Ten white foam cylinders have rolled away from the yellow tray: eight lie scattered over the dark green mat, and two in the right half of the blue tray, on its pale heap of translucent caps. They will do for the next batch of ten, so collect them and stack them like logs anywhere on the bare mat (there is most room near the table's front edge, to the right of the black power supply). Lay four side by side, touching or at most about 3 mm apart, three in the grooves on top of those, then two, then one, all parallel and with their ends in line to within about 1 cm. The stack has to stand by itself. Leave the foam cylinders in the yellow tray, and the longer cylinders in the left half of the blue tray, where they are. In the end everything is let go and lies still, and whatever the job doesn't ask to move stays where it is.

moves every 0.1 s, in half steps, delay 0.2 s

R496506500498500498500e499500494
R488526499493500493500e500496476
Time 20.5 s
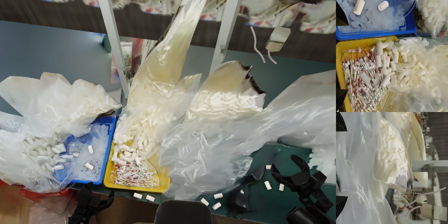C560 R620755340465526590593501536094e590781235 L429788319525556579595502468095e430751188

R472552499487500487500e501490450
R455576492480498484500e501482426
R436594482478496480500e501472407
R421606470476494478500e500460394
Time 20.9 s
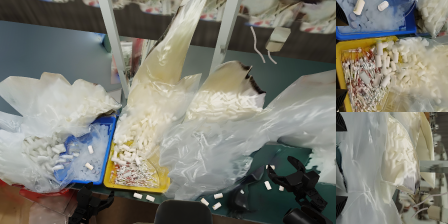C560 R617762340468534588594498535094e590779228 L429788319525556579595502468094e430751188

R403612453476492482500e501446387
R391610438477490486500e501432385
R384604421477490492500e499420390
R381588411480492496500e500410398
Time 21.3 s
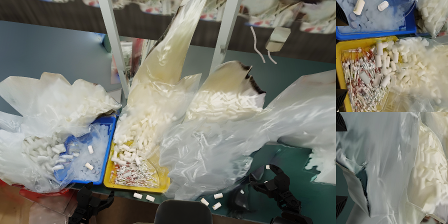C560 R601783334472551581592490538094e590770208 L429788319525556579595502468094e430751188

R384572403480496500500e499404410
R392552404482498506500e499404424
R405536409485500508500e498410438
R424522423487502507500e497420452
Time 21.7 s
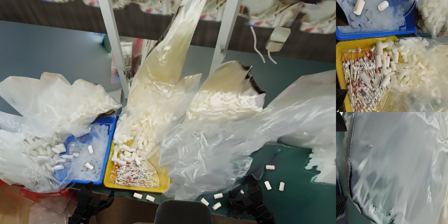C560 R580799317472562573591492541094e590754189 L429788319525556579595502468094e430751188

R444512441491502507500e499438468
R466504465494502505500e500462482
R484502483e501484494
R493500495
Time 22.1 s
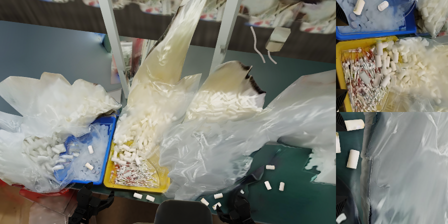C560 R567803304471566569592499540094e589740181 L429788319525556579595502468094e430751188

hold
hold
hold
hold
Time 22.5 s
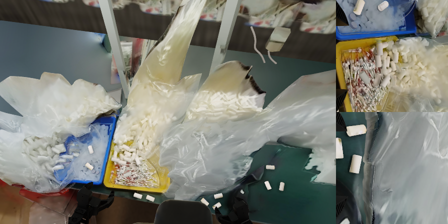C560 R566803303471567569592500539094e590738180 L429788319525556579595502468094e430751188

R496508504500500500460
R495516511500500500460
R495522513500500500461
R497522512500500500476e526516518
R495520513500502500492e530514519
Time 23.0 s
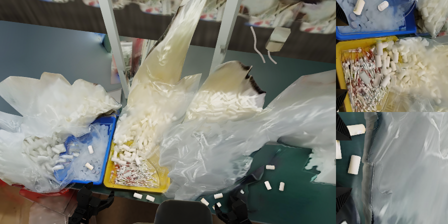C560 R565805304470566569592500540066e591740181 L429788319525556579595502468094e430751188

R493520513
R491520513
R495520513
R495518515
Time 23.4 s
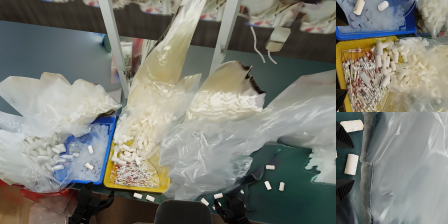C560 R564809307471566569592500539051e594743184 L429788319525556579595502468094e430751188

R495518515
R495514513
R497512510
R499508506498500498482
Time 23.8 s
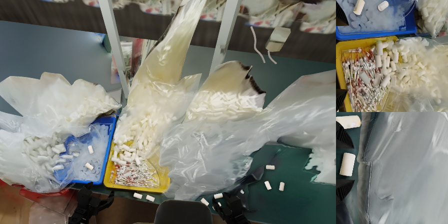C560 R562812310471566569592500539051e595748187 L429788319525556579595502468094e430751188

R502504500498500498482
R500498500500500500486
R500498500502500500494
R504492496e512488497
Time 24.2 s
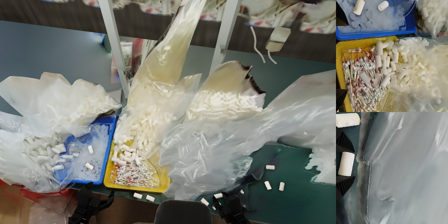C560 R562813310471567568592500539036e596749189 L429788319525556579595502468094e430751188

R505490489e512482495
R507484489
R505480491
R505476493
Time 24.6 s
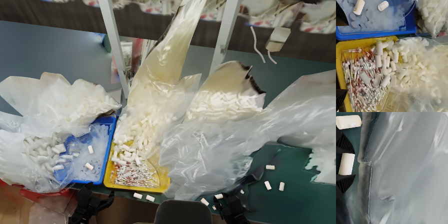C560 R563812309471567569592500539033e597747187 L429788319525556579595502468094e430751188

R503476494
R504476496
R502476496
R504476496
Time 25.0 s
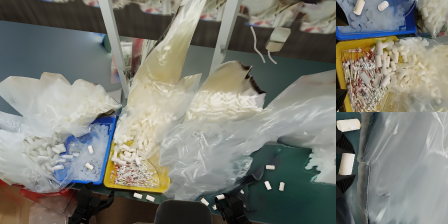C560 R563807307471566569592499539033e596744185 L429788319525556579595502468094e430751188

R502476496
R502476498e508490499
R502474500e510490501
R504476500
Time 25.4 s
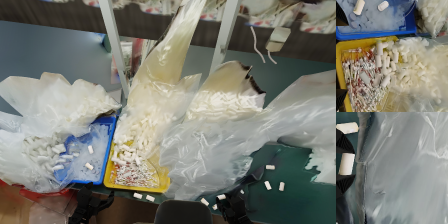C560 R564803307471566569592500539033e596742184 L429788319525556579595502468094e430751188

R504476498
R502476498
R502476500
R502484500
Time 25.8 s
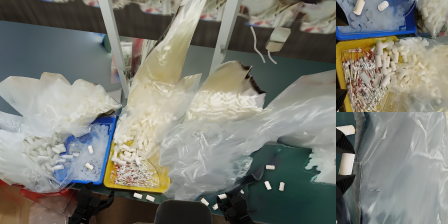C560 R564797306471566569592499539033e598739184 L429788319525556579595502468094e430751188

R504494500e531484511
Re511496505
hold
hold
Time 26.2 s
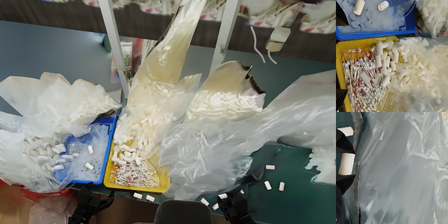C560 R564795306471566569592500539033e603736186 L429788319525556579595502468094e430751188

hold
R506502501500498500500e502500502
R516504502500492498500e510494503
R532510501498486496500e519484506
R546510499497482494500e527474507
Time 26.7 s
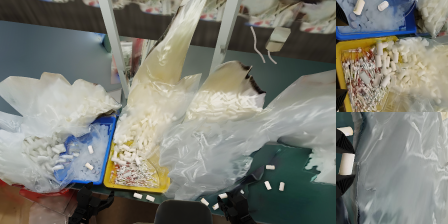C560 R564795307470566569592500540033e604736186 L429788319525556579595502468094e430751188

R560508498499476494500e529466507
R568502495497472492500e531462509
R577498490497470488500e533462513
R575486491497470488500e532462515
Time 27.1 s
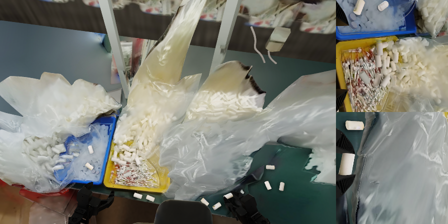C560 R574796306460568561582498557033e610730188 L429788319525556579595502468094e430751188

R573484487495472488500e530464515
R563480490495474488500e526470516
R549484491495480490500e519478512
R532488495497488494500e511486507
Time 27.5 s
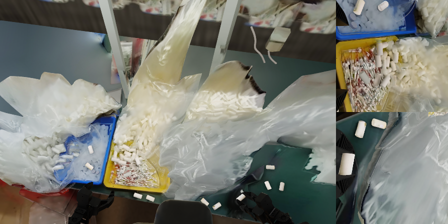C560 R585793304453572551569495572033e615724190 L429788319525556579595502468094e430751188

R516496496e502494502
R506502499
hold
hold
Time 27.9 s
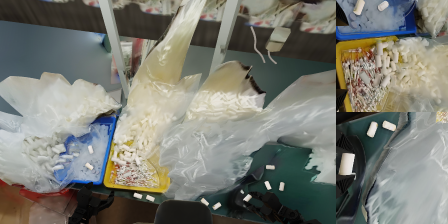C560 R590791303451574546563494577033e618721192 L429788319525556579595502468094e430751188

hold
R510508497498494498500e507502507
R534528495491480491500e529506531
R569550491480464484500e552510561
R600558490472456477500e565508586
R617552488469456473500e561504592
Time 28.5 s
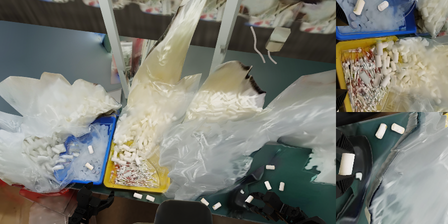C560 R597796301450580532550496586033e623722199 L429788319525556579595502468094e430751188

R609538489471462475500e548500584
R578520494480478482500e530498555
R534506499491492493500e512498525
R508502499
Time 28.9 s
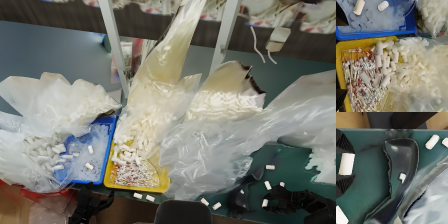C560 R616804299459591505527507596033e632722212 L429788319525556579595502468094e430751188

hold
hold
hold
R498510500
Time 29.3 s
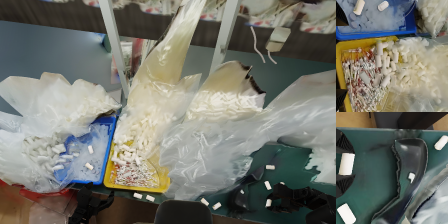C560 R618805299461592502525508596033e634722215 L429788319525556579595502468094e430751188

R496520500
R496524500500502500500
R496524498
R498514498
R498514500
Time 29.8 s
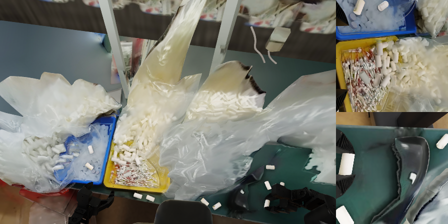C560 R617808299460592502526509596033e634722216 L429788319525556579595502468094e430751188

R496516502
R496514500
R498512500
R498514500
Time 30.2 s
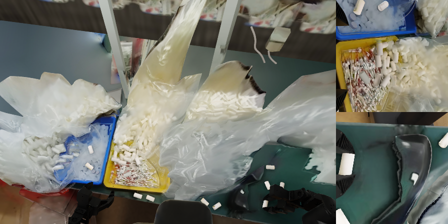C560 R616811299460592502526509596033e635722217 L429788319525556579595502468094e430751188

R498510500500502500520
R498502500500502500520
R500498502500500500516
R500498502500500500506
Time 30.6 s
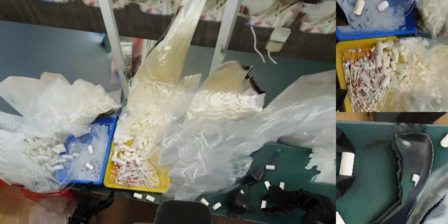C560 R616813298461592502526509596047e635723217 L429788319525556579595502468094e430751188

R502494502
R504490500
R508486501
R508484499
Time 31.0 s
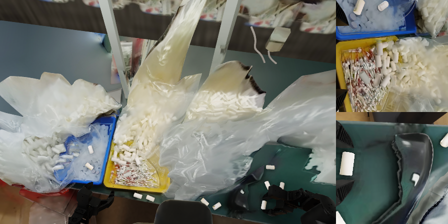C560 R616813299461592502526509596052e635723217 L429788319525556579595502468094e430751188

R506480501
R506480499
R504480502
R504482500
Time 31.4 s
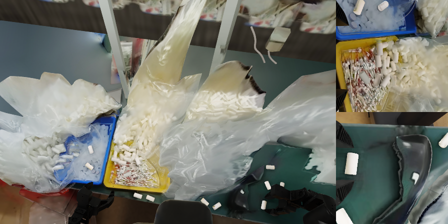C560 R618810298461592502526509596052e634722216 L429788319525556579595502468094e430751188

R500488500
R500496500
hold
hold
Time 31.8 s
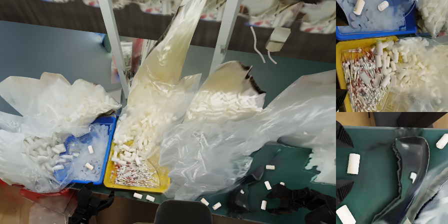C560 R618807299461592502526509596052e634722216 L429788319525556579595502468094e430751188

hold
R497498506502494498500e503498506
R480492522507476491500e510494521
R456486543516450482500e518488542
R427480557524426478500e527482566
R401478558528408477500e528478584
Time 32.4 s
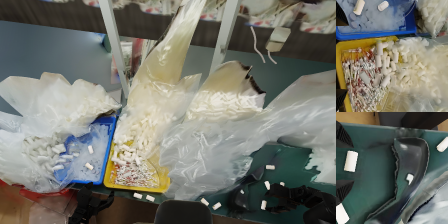C560 R616806301465594501515504599052e635721219 L429788319525556579595502468094e430751188

R378478548530392477500e526476600
R362480528530382477500e519474611
R356484502528376479500e510474618
R359490478524372482500e500474619
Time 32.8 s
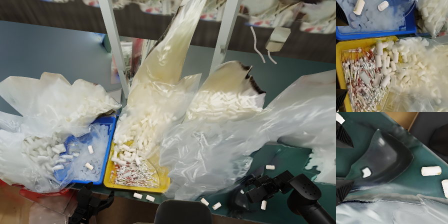C560 R592802313484599503438487577052e640716239 L429788319525556579595502468094e430751188

R377496456520376482500e491478617
R398502444519384484500e482480606
R426504441515396486500e479478593
R449502447511414489500e477484577
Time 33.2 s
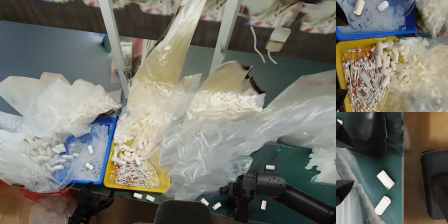C560 R569801308492599509401491508052e640712259 L429788319525556579595502468094e430751188

R470502459507438491500e479488556
R483502474503464494500e487494533
R493502489502484498500e493498515
hold
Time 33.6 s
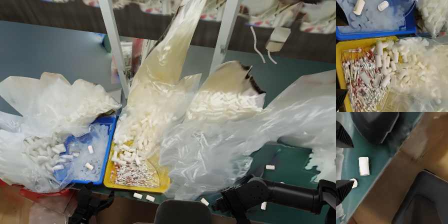C560 R560801298494599512411500455052e636709274 L429788319525556579595502468094e430751188

hold
hold
hold
hold
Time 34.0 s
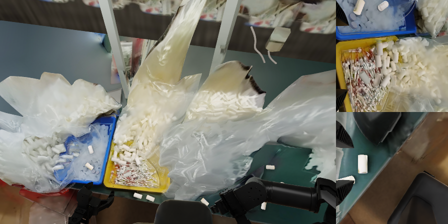C560 R559802298494599512413501451052e636709275 L429788319525556579595502468094e430751188

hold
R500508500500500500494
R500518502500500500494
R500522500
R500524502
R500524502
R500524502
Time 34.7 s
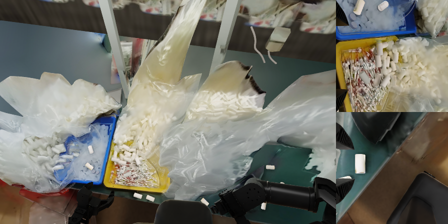C560 R559805298493599513413501450047e635709276 L429788319525556579595502468094e430751188

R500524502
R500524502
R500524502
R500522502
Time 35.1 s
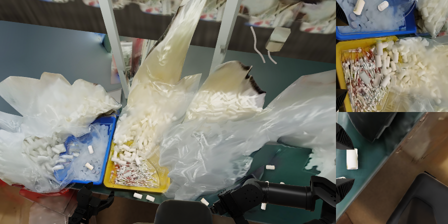C560 R559809298493599513413501450047e634711278 L429788319525556579595502468094e430751188

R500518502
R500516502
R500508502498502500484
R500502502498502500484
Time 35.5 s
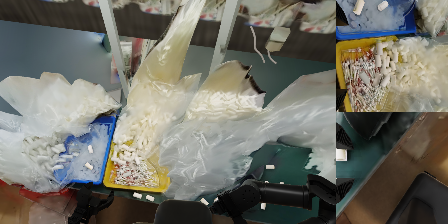C560 R559813298493599512413501450047e634712280 L429788319525556579595502468094e430751188

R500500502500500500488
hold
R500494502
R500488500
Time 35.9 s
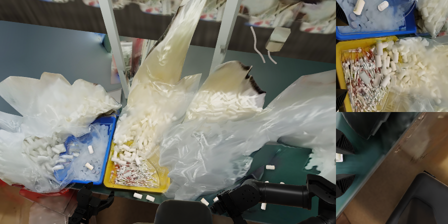C560 R559814298493599512413500450032e633712280 L429788319525556579595502468094e430751188

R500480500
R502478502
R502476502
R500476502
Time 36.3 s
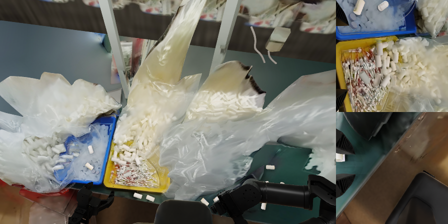C560 R559811298493599511413500450032e634711279 L429788319525556579595502468094e430751188

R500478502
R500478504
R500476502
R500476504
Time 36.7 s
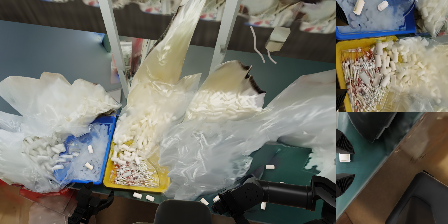C560 R559807298493599511413500450032e635710277 L429788319525556579595502468094e430751188

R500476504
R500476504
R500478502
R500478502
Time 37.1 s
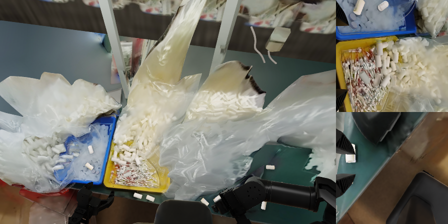C560 R559802298493599511413500450032e635708276 L429788319525556579595502468094e430751188

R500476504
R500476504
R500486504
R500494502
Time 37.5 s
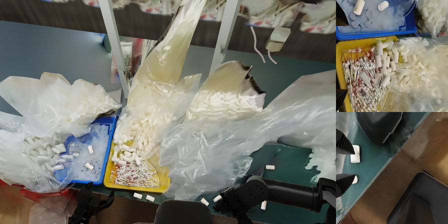C560 R559798298493599511413500450032e636707275 L429788319525556579595502468094e430751188

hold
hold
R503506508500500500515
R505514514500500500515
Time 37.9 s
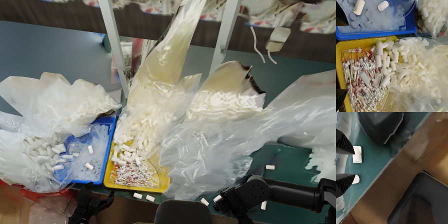C560 R559797298493599512413500450032e636707274 L429788319525556579595502468094e430751188

R506518518500500500512
R505518514
R507520513500498500500
R507520511
